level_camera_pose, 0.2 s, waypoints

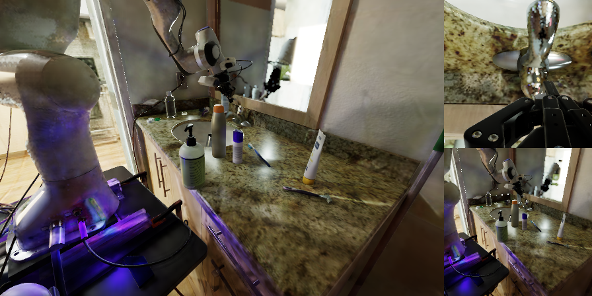R 51 188 965, 38 88 27, -57 -1 82, 0. Camera 327, 1 44 90, 100 -2 0
R513547491538588527443499582000

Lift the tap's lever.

R515544493539588526443500582000
